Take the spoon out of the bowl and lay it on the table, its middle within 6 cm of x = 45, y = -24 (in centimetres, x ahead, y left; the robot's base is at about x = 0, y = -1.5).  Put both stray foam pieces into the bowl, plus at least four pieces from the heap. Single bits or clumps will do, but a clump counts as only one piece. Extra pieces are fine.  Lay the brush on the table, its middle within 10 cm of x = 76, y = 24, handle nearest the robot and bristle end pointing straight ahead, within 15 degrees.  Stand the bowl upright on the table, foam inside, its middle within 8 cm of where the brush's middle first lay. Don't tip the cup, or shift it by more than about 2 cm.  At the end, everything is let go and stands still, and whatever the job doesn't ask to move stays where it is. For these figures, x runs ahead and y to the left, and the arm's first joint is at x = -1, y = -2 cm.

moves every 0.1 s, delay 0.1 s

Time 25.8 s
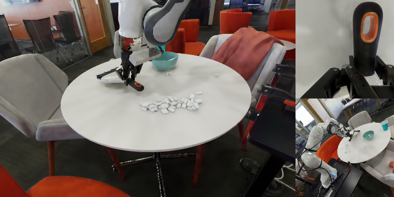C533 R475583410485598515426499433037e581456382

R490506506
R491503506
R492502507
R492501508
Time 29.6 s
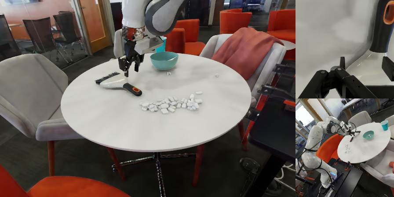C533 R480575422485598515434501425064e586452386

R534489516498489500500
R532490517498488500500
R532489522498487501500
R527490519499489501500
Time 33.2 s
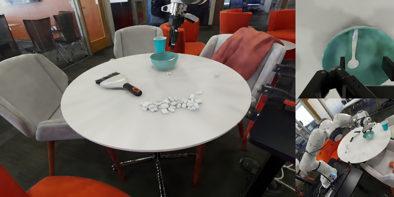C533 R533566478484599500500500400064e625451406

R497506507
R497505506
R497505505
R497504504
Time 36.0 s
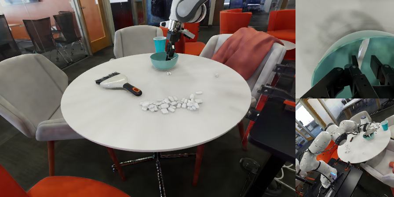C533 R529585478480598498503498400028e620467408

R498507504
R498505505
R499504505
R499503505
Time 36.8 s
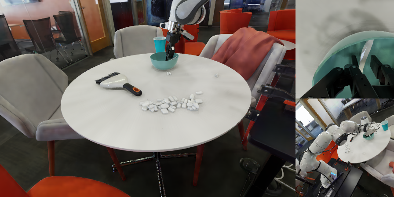C533 R528586479479598498503499400028e619468408

hold
hold
hold
hold
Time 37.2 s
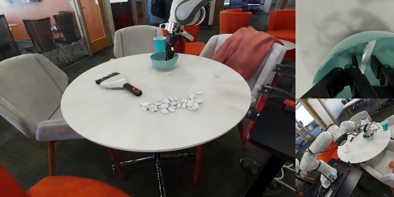C533 R528587479479598499502499400028e619469408

hold
hold
R501499499500500500472
R501499499500500500472
R501499499500500500476
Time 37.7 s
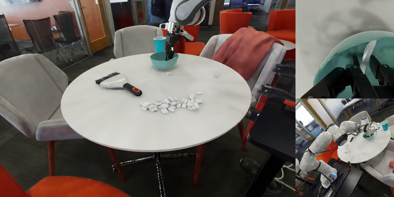C533 R528587479479598499502499400020e619469408

R501500499500500500486
R501500499500500500491
R501500499500500500491
R501500499500500500491
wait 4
R501499498
R501499498
hold
hold
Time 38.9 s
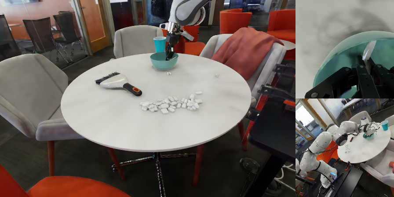C533 R528587479479598499502500400009e619469408

R501499499
R501499499
R501489499500504500491
R501479499500507500491
R509460496501514500491
R517443493501520500491
R530444487500521500491
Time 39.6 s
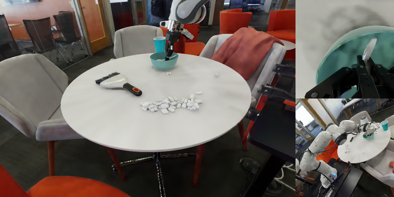C533 R527582480477597502495501400009e620465408

R543451482500521499491
R550461478499520499491
R542474478499516499491
R542481477499516499491
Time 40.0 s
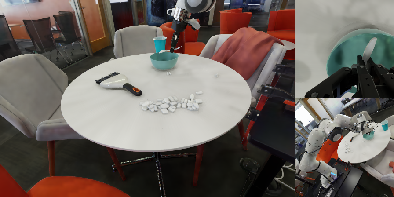C533 R536570478477597508477502403009e627449406

R542485476499517500491
R545486475499518501491
R537487479499515501491
R539488480499515500491
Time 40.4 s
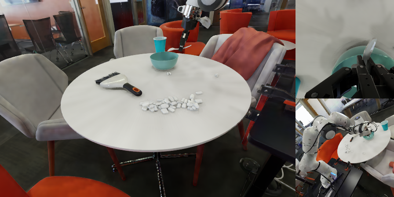C533 R548567472477597511463502407009e632438402

R540490480499517500491
R543492479500518501491
R534492482500515501491
R535494482500515501491
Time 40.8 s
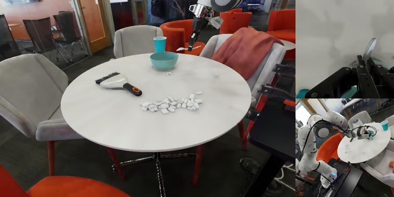C533 R560567467478597514450502414009e635431398

R536495482500516501491
R540498481500518501491
R532497484500515500491
R531499484501515500491
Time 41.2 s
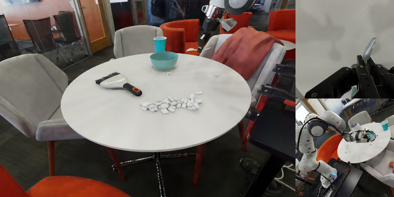C533 R572569462479596517437500422009e636425395

R530501484501515500491
R534503483501517500491
R527502486501513500491
R527505486501514500491
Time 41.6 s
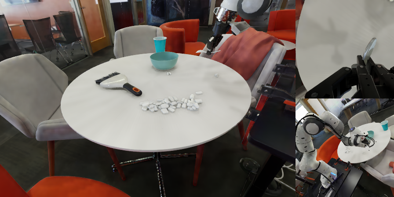C533 R584571458481596521426500432009e634422392

R528508486501515500491
R531512484501517500491
R523510487500514500491
R520515488500513500491
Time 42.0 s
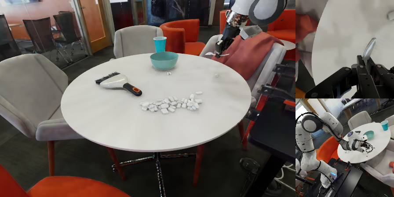C533 R595575453484596525417501444009e629422391

R517519491500513501491
R517522492500513501491
R511522494500510501491
R506523497500508500491
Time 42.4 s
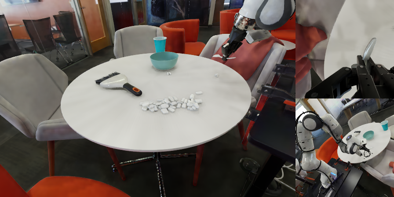C533 R602578449486595527411500454009e624423391

R501523500500507500491
R499522501500507500491
R497521501500506500491
R496520502500504500491
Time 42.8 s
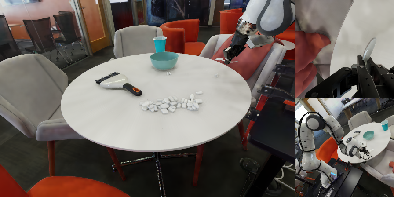C533 R605582448488595528408500460009e622426393

R495519504500503500491
R494518505
R493516507
R493515508
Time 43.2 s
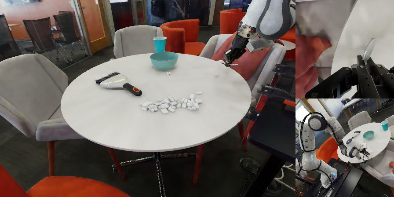C533 R606585447488595528407499462009e620429394

R492516508
R492514508
R492513508
R492511508
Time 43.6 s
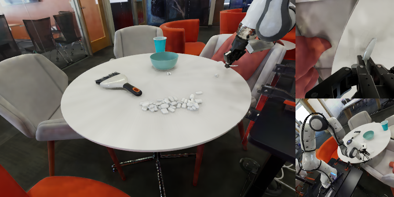C533 R606586447488595528407499463009e620430395

R492510508
R492510508
R493509506
R495508504
